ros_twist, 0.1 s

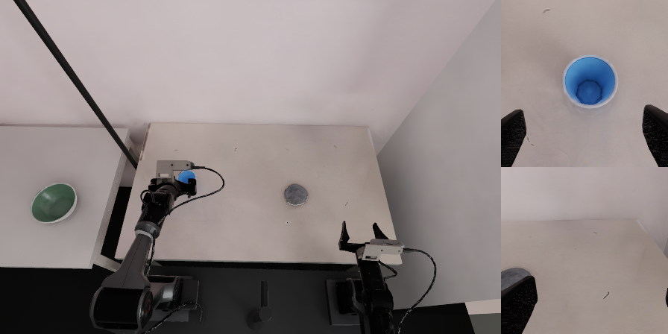R 181 -303 149, 98 -5 -19, -4 -100 2, 94. L 318 287 155, 61 2 -79, 2 -100 -1, 94. Camera -92 43 1000, 49 0 -87, 1 -100 1

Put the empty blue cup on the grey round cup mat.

right_twist: {linear: {x: 0.000, y: 0.000, z: 0.000}, angular: {x: 0.00, y: 0.00, z: 0.00}}
right_gripper: {position: 0.094}
left_twist: {linear: {x: 0.041, y: -0.003, z: -0.033}, angular: {x: 0.00, y: 0.17, z: 0.05}}
left_gripper: {position: 0.094}
